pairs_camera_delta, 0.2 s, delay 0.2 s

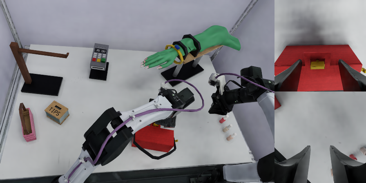R 321 68 859, -62 18 77, 54 -61 58, 35. L 88 134 874, -10 19 98, 98 18 7, 67. Camera 859, 18 -57 -80

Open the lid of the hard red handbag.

R: position x=+0 y=+0 z=+0 grip=-1 | L: position x=-4 y=+4 z=+9 rotation rx=-0.3 ry=-0.5 rz=+0.4 grip=+1
